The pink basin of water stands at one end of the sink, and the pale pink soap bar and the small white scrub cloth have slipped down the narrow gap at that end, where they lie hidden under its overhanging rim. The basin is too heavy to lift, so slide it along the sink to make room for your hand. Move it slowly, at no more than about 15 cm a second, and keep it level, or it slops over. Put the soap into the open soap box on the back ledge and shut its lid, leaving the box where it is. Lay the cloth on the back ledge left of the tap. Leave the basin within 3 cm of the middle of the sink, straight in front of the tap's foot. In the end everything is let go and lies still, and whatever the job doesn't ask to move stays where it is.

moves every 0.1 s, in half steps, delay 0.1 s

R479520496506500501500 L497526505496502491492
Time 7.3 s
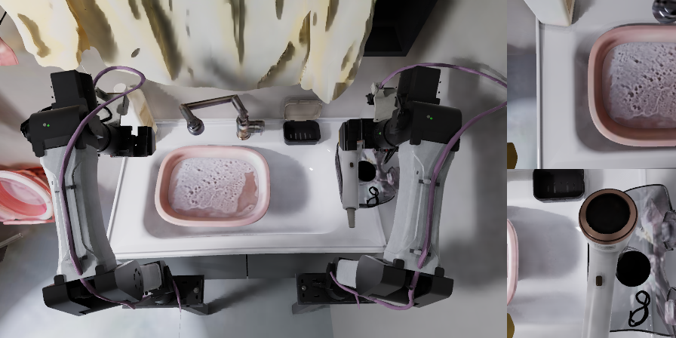C562 R570649348497588547600502504094 L431652345503588547600496502094

R459542490514500499500 L493554508492504481492
R444552485518502500500 L492574512489506476495
R443540490529506500500 L494578518490510471491
R449530503535510501500 L497574525493512469491
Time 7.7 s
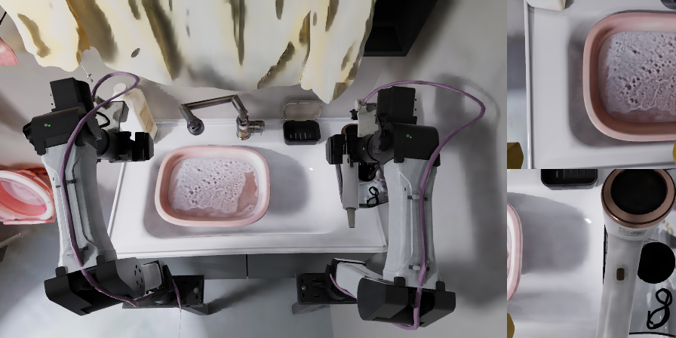C562 R561660344494587549600502508094 L429663345511591540599487502083

R453534508533512501500 L499570525495512468495
R453536510531512502500 L499572525495512468491
R452536512531514502500 L501574522495514466491
R455534512529514502500 L501572522495512468495
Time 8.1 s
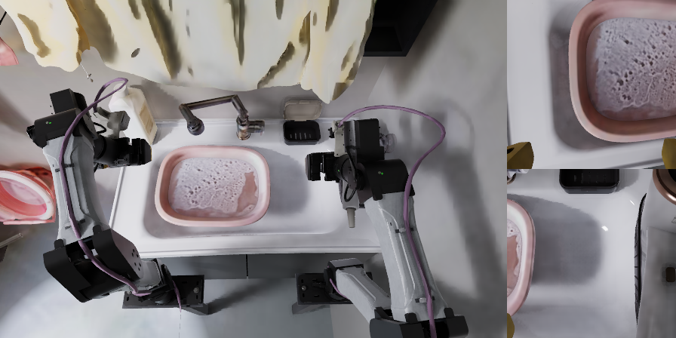C562 R551670341494582557600501510094 L427675347525591533596473501070

R458534515525516501500 L500574520495512466491
R459536519518518500500 L500576520494512464491
R463534520515518501500 L500570518495512466500
R464540524508516498492 L501574516493510465491
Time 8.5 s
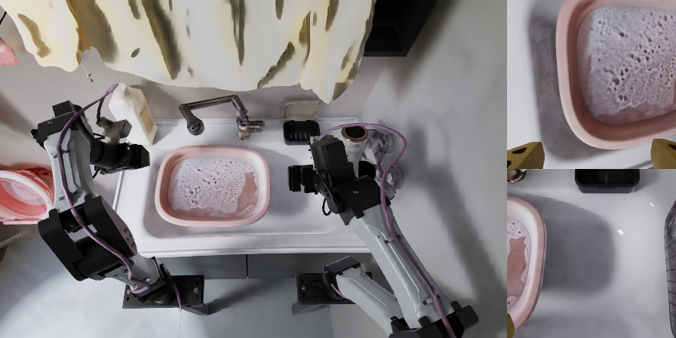C562 R542679341495579561600499509094 L426688350540588526591459499062

R465546526502516498492 L503576514493510465492
R467544526498514498495 L502568512493510467500
R467550526491514496492 L502572510493510465491
R467552526485514495493 L502574510492510463491
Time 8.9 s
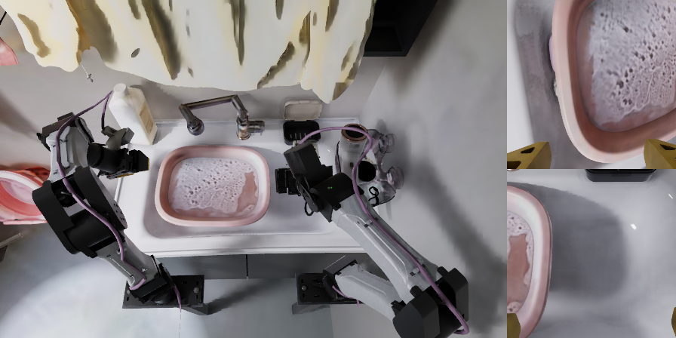C562 R535688343499582557600497506084 L424701352553583519585447499050

R466548524485512495500 L502564512493508465495
R463542528483510495492 L499564515494506464491
R460536533483510497492 L497560517494506464491
R460534533481508498500 L497554515494506464495
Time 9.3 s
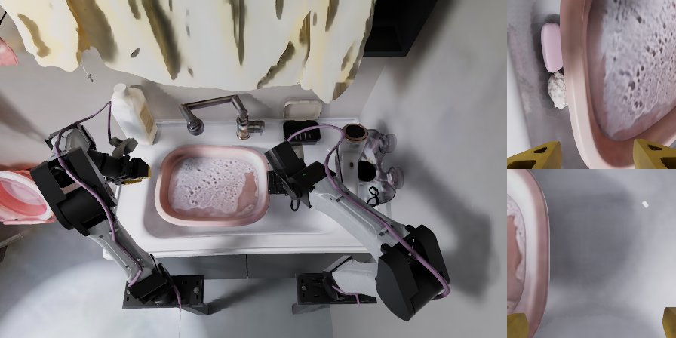C562 R530699346506589545600492503073 L423715354565575511576435499037

R456546526477506497493 L504530507496504472500
R457546519475506497493 L512502498497502478500
R459546517475506497500 L513480495499498484500
R475528507481504498500 L513478495499498486500
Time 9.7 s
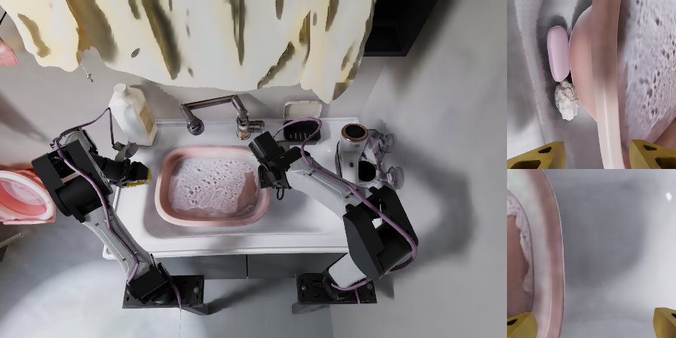C562 R523708352509594534599490502066 L422721355570571508571430498037

R480522502483504497492 L511482496497498486500
R484518499483504497492 L511482494497496486500
R480520504483504497500 L509486494496496489500
R484522499485502495500 L507492494496498493500
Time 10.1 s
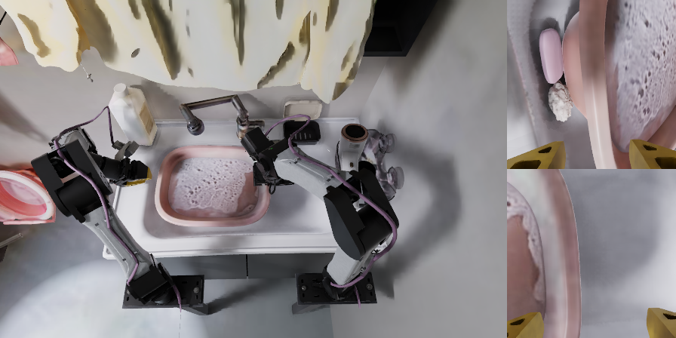C562 R520712354509596527599490502059 L423720355573568509569427498037

R489518496485502495500 L505496495
R491514496487502495500
R491512496489502496500
R493512495489502496500
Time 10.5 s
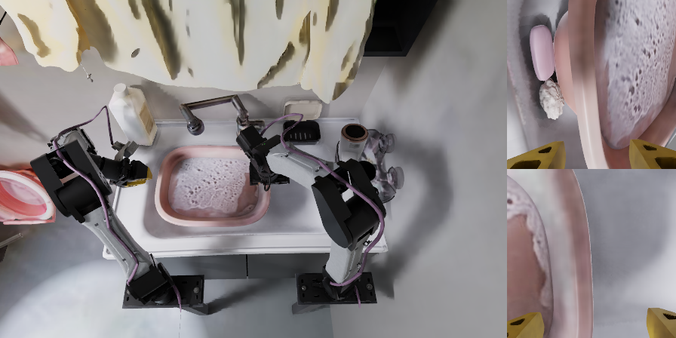C562 R518715355510597522599489502059 L424719355574567509567426499037

R493514495489502494500
R495508495489502496500
R498504492491502496500
R502500489493502495500
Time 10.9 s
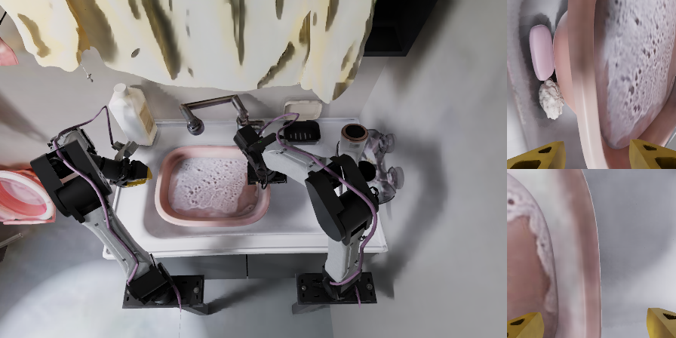C562 R516717355511598519599489502059 L424719355574567509567426499037

R502498491495502497500
R501498494
R501498494
R501500494
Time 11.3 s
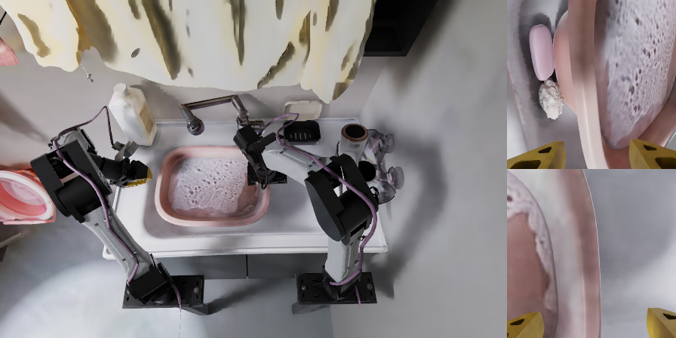C562 R516717355511598518599489502059 L424719355574567508567426500037

R501502496
R503502495
hold
hold
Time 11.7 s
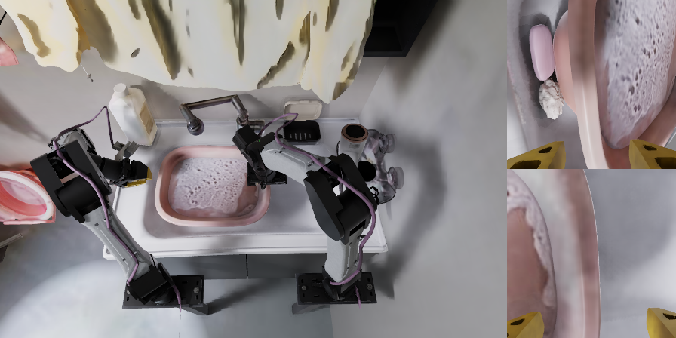C562 R517717354512598517599487502059 L424719355574567508567426500037

hold
hold
R501516504 L511516502
R502534508 L523528503
R502552510 L535542501
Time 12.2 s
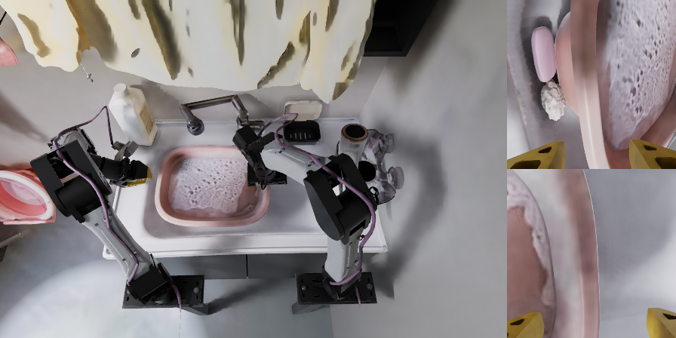C562 R516718354512598517599488502059 L423720355573567510568427499037

R506564509 L543546499
R508566507 L544546505
R506564509 L541546510
R506558509502498500494 L543540509
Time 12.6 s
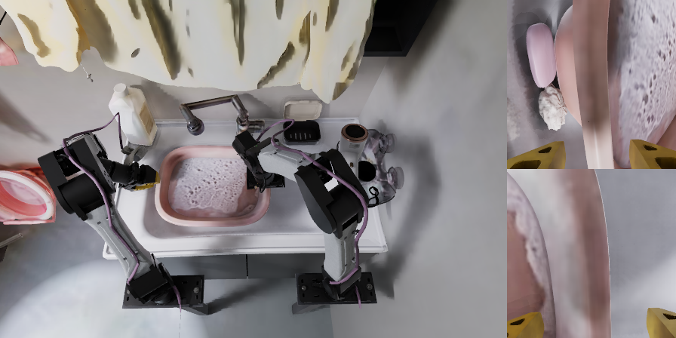C562 R516727355513598516599487502059 L429727355573568507568427499037

R506554507502498500494 L549534508501494496500
R525540495498500490500 L563510507498494482500
R544528485493502479500 L575488507496496470500
R557518478491502469500 L579472506496494462500
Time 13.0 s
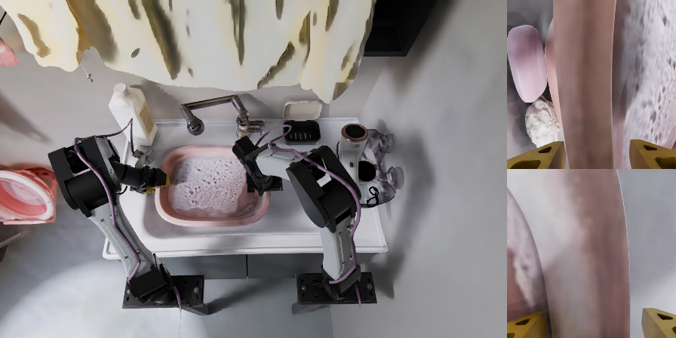C562 R516732355513598516599487502054 L437731355576565507565424499037

R571518471487504460500 L582466501491494457500
R577516469487504458500 L575464496491494459500
R583514468487504458500 L574462494490496461500
R587514467487504460500 L576464494492496463500
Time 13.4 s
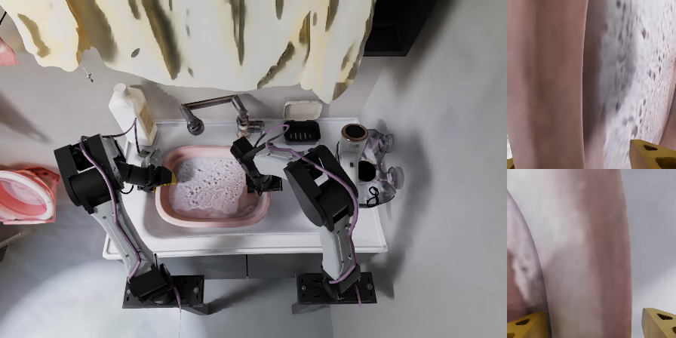C562 R516732355517597515598483502054 L440730356579560508560420500037

R593514468487504460500 L581464495492496461500
R600514469487502458500 L587464494492496461500
R604514468489502457500 L591464493491496459500
R608514469489502459500 L594464492491496459500
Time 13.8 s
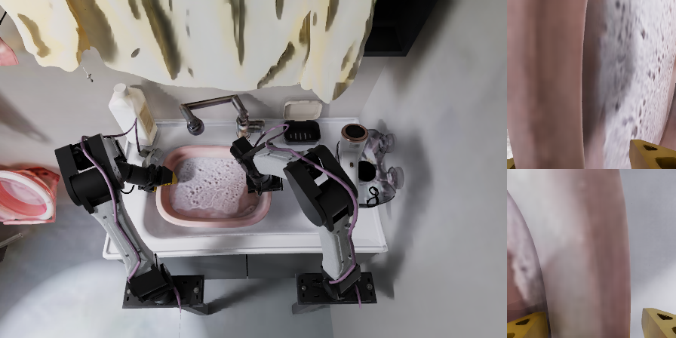C562 R517731355519597515598481502054 L441731357580560508560420499037

R612514468487504460500 L598464489491498459500
R614516468488504462500 L599464487489498459500
R614516468486504464500 L601464485487498460500
R615518465486504464500 L605460482487498460500
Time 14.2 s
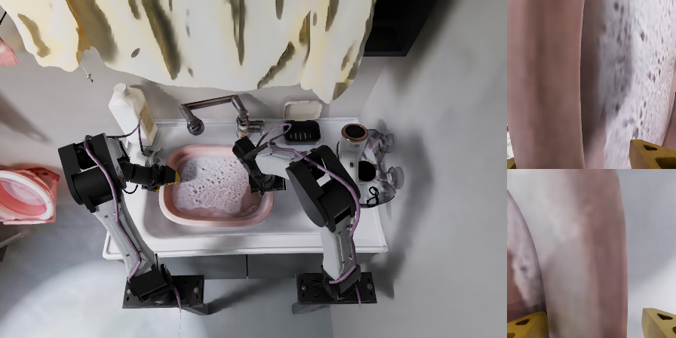C562 R520731355520597516598479502054 L443732358580559510559419497037

R619518464486504464500 L608458479487498460500
R619518464486504464500 L610458481488500462500
R617520463484502464500 L608458481488500464500
R614520461485502466500 L608456481489500466500
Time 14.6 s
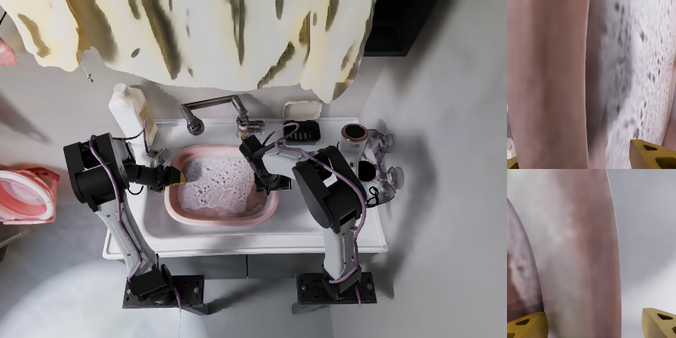C562 R525730356521596517598478501054 L448732358582557510557418498037

R500500500500500500500 L500500500500500500500
R500500500 L500500500
hold
R508502498 L506498499
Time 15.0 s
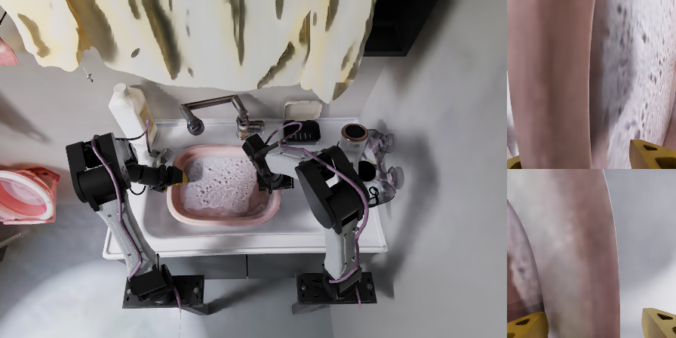C562 R525729356521596517598479501054 L448733358582557510557418498037

R509502496 L505496497
R508502498 L505496497
R508502498 L505496497
R506502499 L505496497
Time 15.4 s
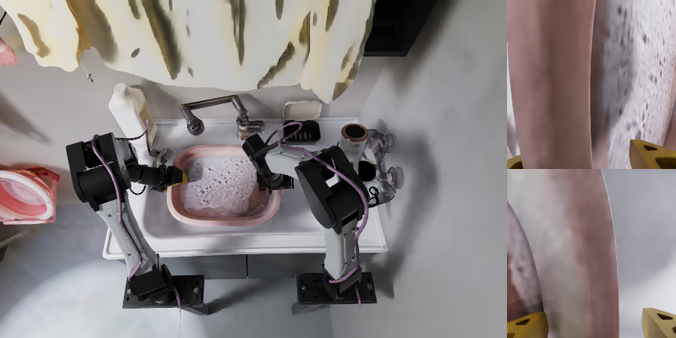C562 R525730356521596517598479501054 L448733358582557510557418498037

R504502499 L505496497
R504502499 L504496499
L504498499
L504498499
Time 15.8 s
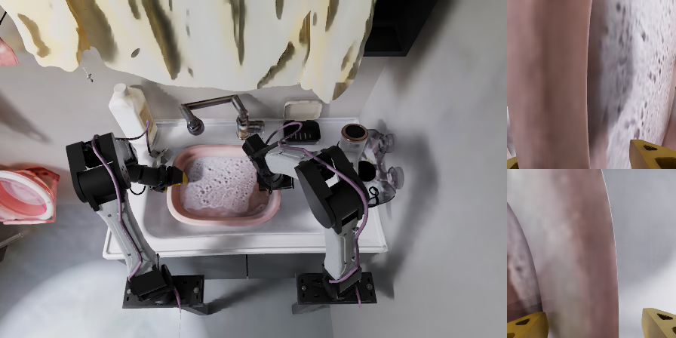C562 R526730356521596517598478501054 L449732358582557509557418498037

L504498499
R523502491496500493500 L522488497498500490500
R541504483494500483500 L538478496496500482500
R556504476491502477500 L554468495493500475500
R573504466487502470500 L566460492491500469500
R578504465485502468500 L572456493491500467500
R586504461485502466500 L578454492490500463500
R590504462485502466500 L584454490490500463500
R594504462485502468500 L588454490490500463500
R596506463486502470500 L590454489488498464500
R594506464486502470500 L591454487488498464500
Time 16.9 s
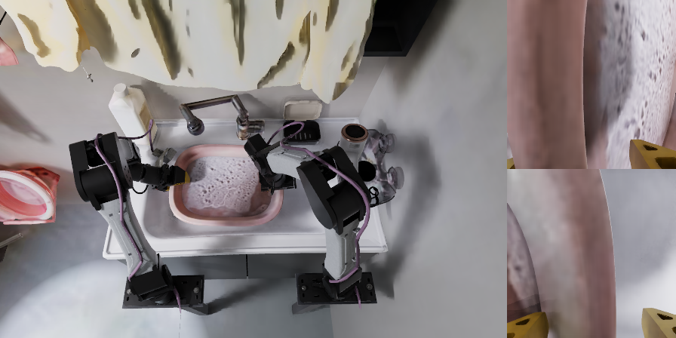C562 R528729356523596517597476500054 L451733359582557508557418496037

R593508464484500473500 L589454487491496465500
R591510464484500473500 L587452486491498465500
R588510463484500475500 L587452488493498467500
R586512463484502475500 L587452488493498467500
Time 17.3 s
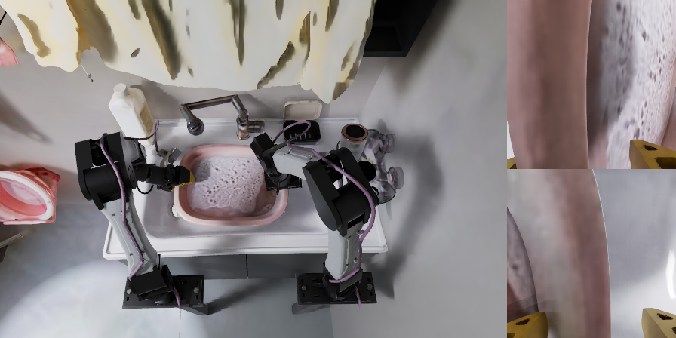C562 R533728356525595517597475501054 L455733358583556507556417498037

R586512463485502477500 L588450490495500466500
R586514463485502477500 L588450490497500466500
R588514461485502479500 L590448491497500468500
R588514461483502479500 L592448491499500467500
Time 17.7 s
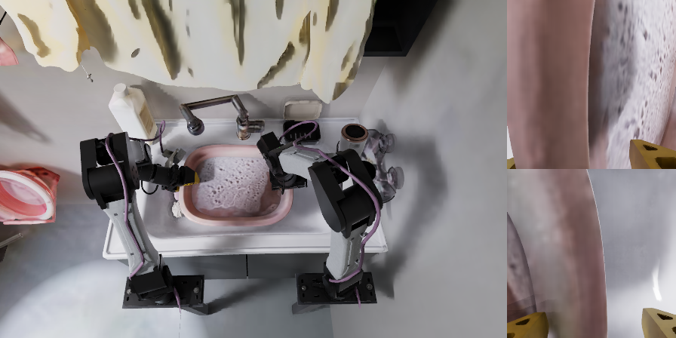C562 R537727356525595518597474501054 L459733358583556507556417498037

R588514463483502479500 L594448492499502467500
R588516461483502479500 L594448492501502467500
R586516461483502479500 L594448492501504467500
R586518461484504481500 L594448492503504467500
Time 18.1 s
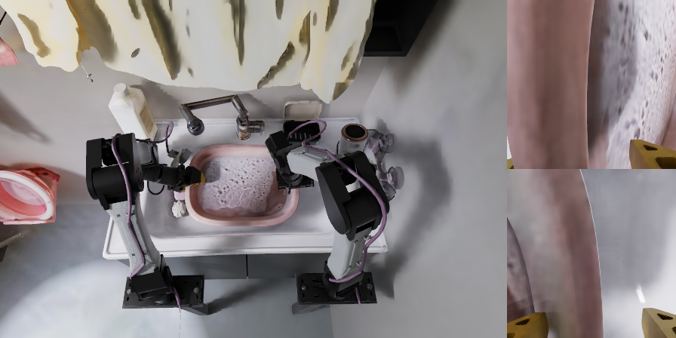C562 R542726356525595518597474501054 L464733358582556507556417499037

R584518462484504481500 L595446494503506467500
R584518462484504481500 L596446492503506467500
R500500500500500500500 L500500500500500500500
R500500500500500500500 L500500500
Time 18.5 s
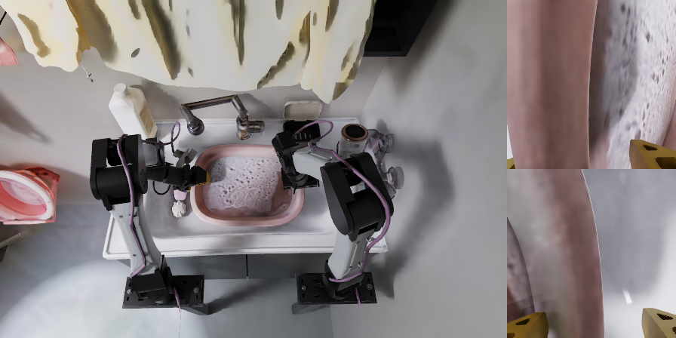C562 R545726356526595518596474500054 L467734359582557508557418498037

hold
hold
hold
hold
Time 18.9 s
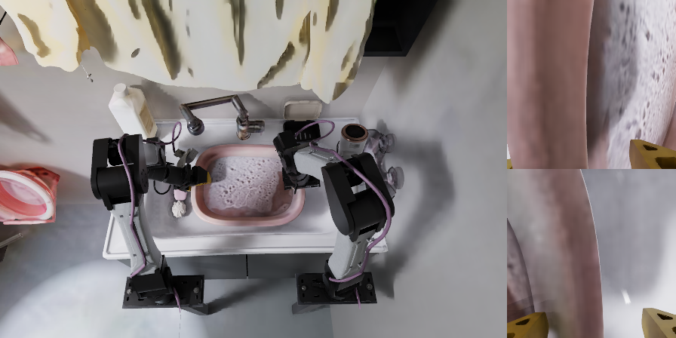C562 R545726356526595518596474500054 L467734358582557507557418498037

R519502492496502493500 L518486498500500490500
R534502485493504487500 L534474497502502481500
R544502478490504484500 L548464496501502475500
R557502471488504480500 L562454495502504469500
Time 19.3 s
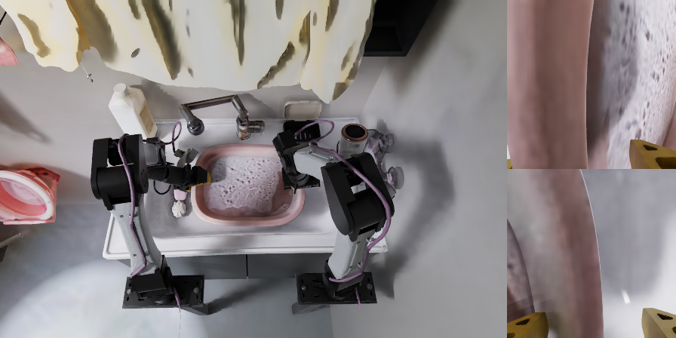C562 R545726356526595517596473500054 L467734358582557507557418498037

R563500468487504478500 L566450494503504467500
R568500465485504477500 L572446493505506464500
R575500466485504479500 L578446494505508464500
R579500467486504481500 L584446492507508466500
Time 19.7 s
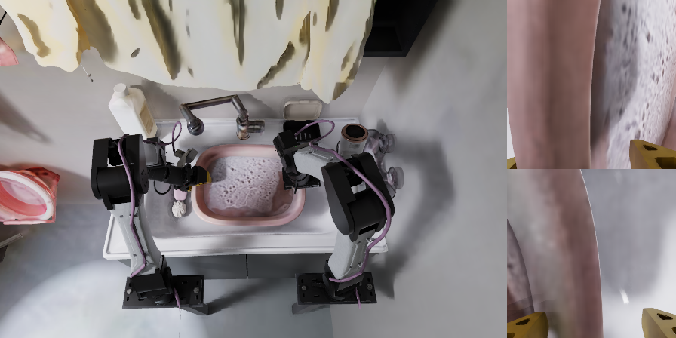C562 R546726356527595517596473500054 L468734359582556507556417499037

R581502466486504481500 L586446492507508466500
R579502467488504482500 L586446492507508466500
R575504466488504484500 L584446492507508466500
R573506466488502484500 L582446493507508468500
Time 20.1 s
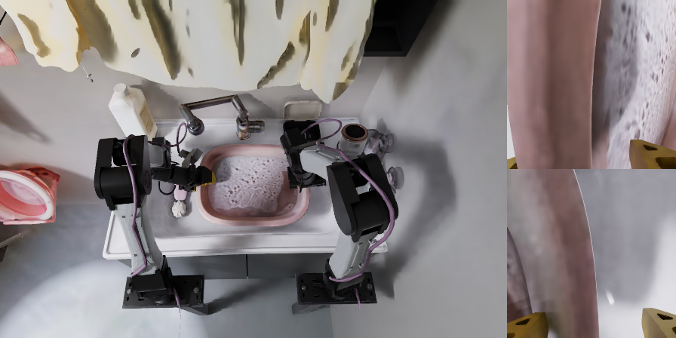C562 R551725356527595516596472499054 L472734359583555507555417499037

R571506467488502484500 L582446493508510470500
R569506469488502484500 L582446491508510470500
R567506469489502486500 L580446491508510470500
R563506470491504486500 L578446492508512470500
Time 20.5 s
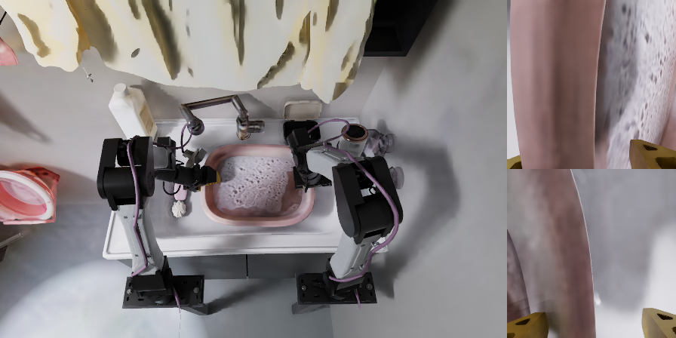C562 R555725356527595516596472500054 L476733359583554508555416499037

R555508470491504486500 L572446491508512470500
R549508469491504486500 L565448490508512472500
R532510477492500491500 L547460492508508478500
R521512481495500497500 L535470493505506485500
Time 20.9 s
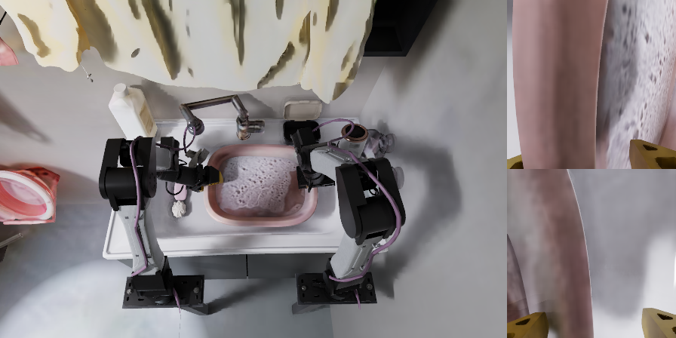C562 R556724356528595516596472500054 L477733359584554508555416499037

R511512485496498501500 L527476494504504489500
R506512489497498503500 L521482493503502493500
R506512489 L522482495505502493500
R502512489497498505500 L515486495503502495500
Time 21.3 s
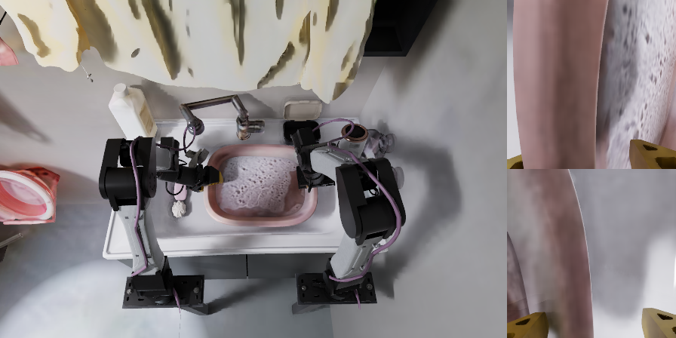C562 R556724356527595516596472500054 L477733359583554508555416500037

R496512493497498507500 L511490496503500497500
R492512493500496508500 L505492495502500500500
R489512494500496510500 L501496496502498502500
R487510495500496510500 L499498494501498504500
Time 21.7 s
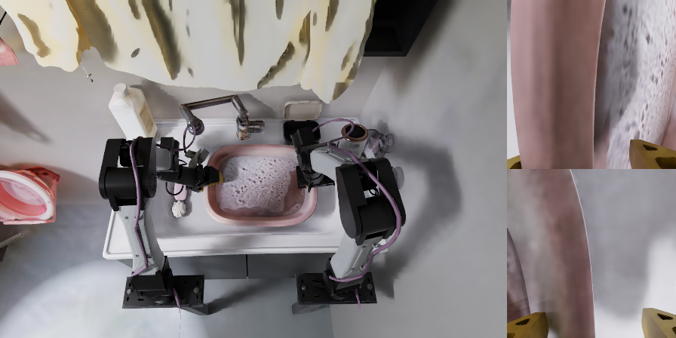C562 R556725356526595517596473500054 L477734359583555509555416500037

R485510497501496512500 L495502495499498506500
R487508497498496511500 L495500495501498506500
R487508497498496511500 L495500495
R489506496500496508500 L495498497
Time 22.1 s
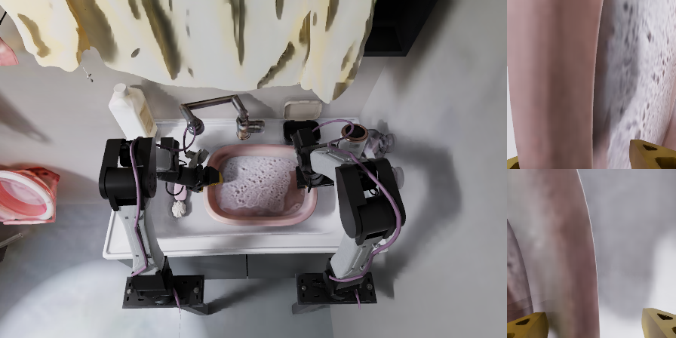C562 R555725356525595517597475501054 L477734358583555508555417501037

R489504496500496508500 L496498501
R489504498500496508500 L495496503503498505500
R489504498500496508500 L495496505505498505500
R492502500502496508500 L495494507505498505500
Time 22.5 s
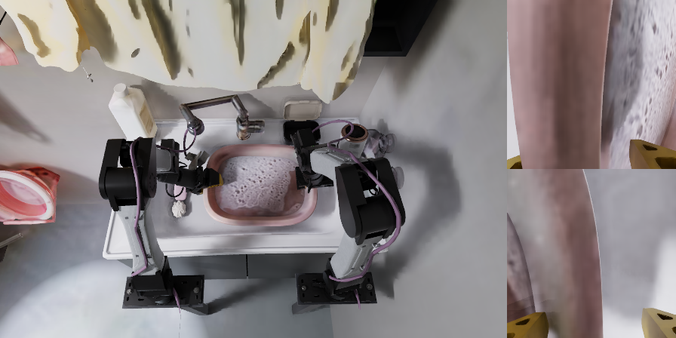C562 R555726356524596516597476501054 L477734357583556507556417502037

R494500501501498506500 L496496509505498503500
R497498503 L496498509
R499494504 L497502507
R499494504 L499502504
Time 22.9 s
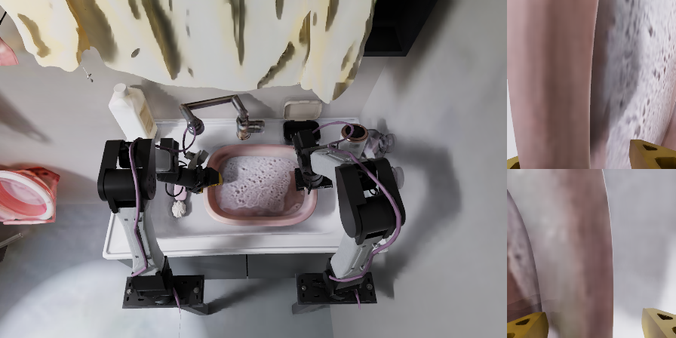C562 R554727355521596516598478503054 L476734357582557509557418501037

R501494504
R501494504
R500494502
R500494502
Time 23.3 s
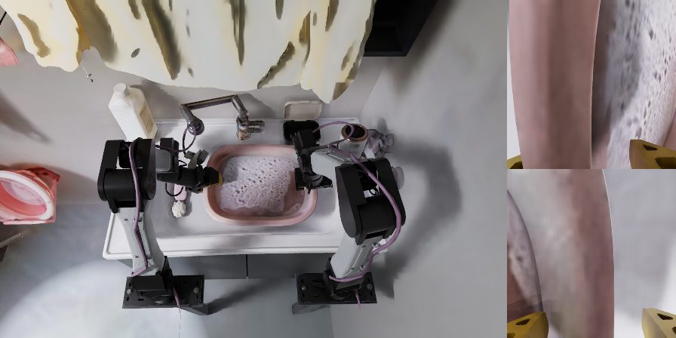C562 R554727355521596516598479502054 L476734358582557509557418501037

R500494502
R500494502
hold
hold
hold
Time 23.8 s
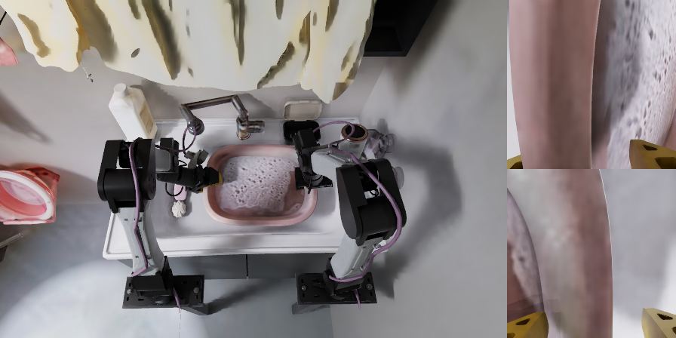C562 R554726356521596517598479502054 L476734358582557509557418501037

R498470498 L477488499
R493440495 L455478499
R493442497 L459478499
R475436497504500501500 L445466499
R460442486503500503500 L441458492
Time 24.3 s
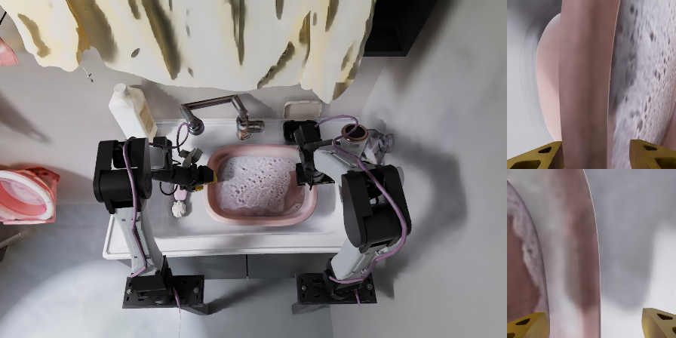C562 R553718356520596519598479501054 L471732359582557510557418501037

R434454479504500507500 L437452491501504504505
R419460483507502513500 L434452489502504510505
R415470485510504516500 L444454485501504514500
R411476486510506518505 L456466485500504520500
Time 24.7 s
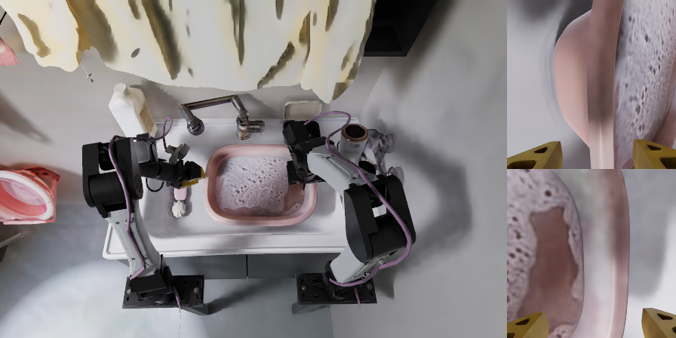C562 R543711353516596523598483504054 L461726359580559512560420500041

R410476489512506520505 L464478485502502528500
R408474491513506522500 L469486488503500532500
R407470493515506523500 L469490490503500534507
R403468496515506523500 L469496488500498537507
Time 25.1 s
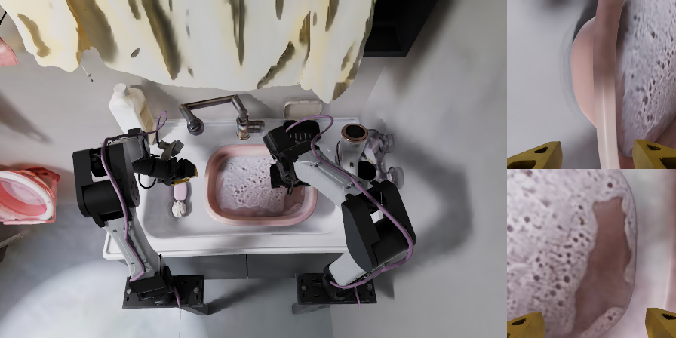C562 R530709350508596528599491504058 L456722359571569514570429497044

R402468498517506523500 L469502490500496537500
R400468499517506523506 L469502490500494539500
R402468500518508525506 L472502492502496538500
R404468500517508523500 L471500496502496538500
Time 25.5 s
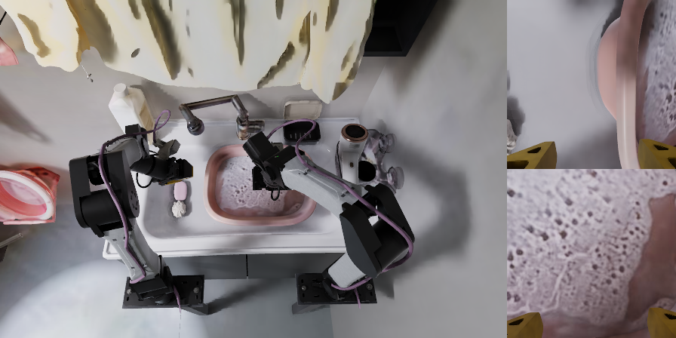C562 R516706347499594533600499504063 L451722358557580515581442498047

R402468502517508523500 L469500496504494540507
R407470503517508521500 L469500496504494538507
R417478505516508519500 L471500496504494536500
R434488508513508514500 L473500500502496530500
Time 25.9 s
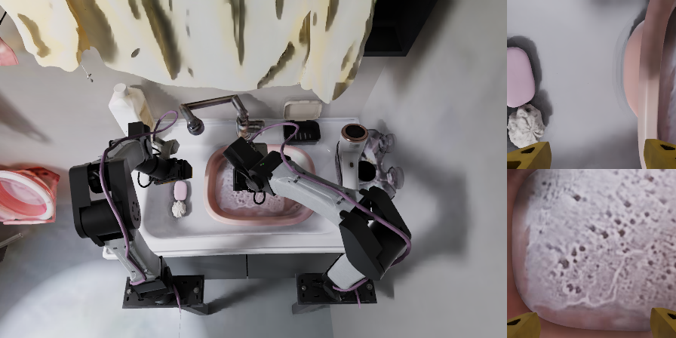C562 R502700345489591540599510504063 L448721357543589518590457498054

R457498511510508508500 L469500498504494536500
R472500514507506505500 L463498498505494544500
R483500514507506503500 L460494496506494550507
R484502514504504501500 L459492500508494547507
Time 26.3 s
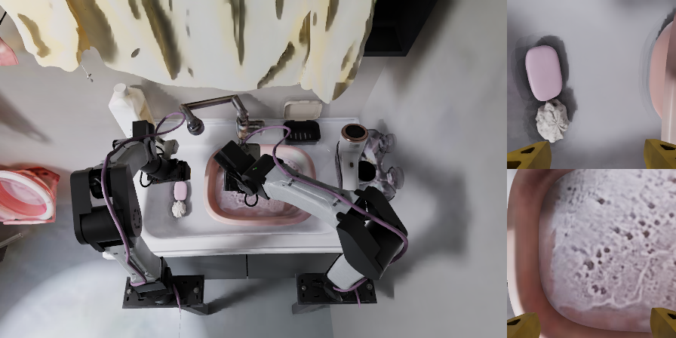C562 R499700345487590542599513503063 L444721357526594520596474499057

R484502512 L460494502507492543500
R484502512 L461496500506492540500
R488502509 L464496502506492538500
R493502506 L464494502506494538500
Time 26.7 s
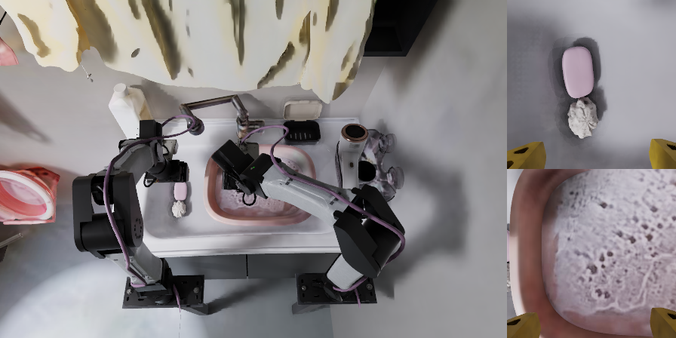C562 R497700346487589543599513502063 L441721357509597523600491500060

R497500503 L468492503507494533500
L474494501505494523500
L480494502505494515500
L486494503504496509500
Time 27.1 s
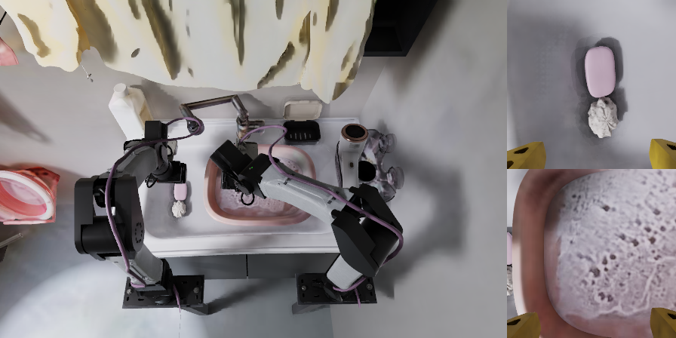C562 R497700347487589544599513501063 L438720357498597524600502501060

L490496502504498507500
L492496502504498507500
L492496502503498505500
L494496501
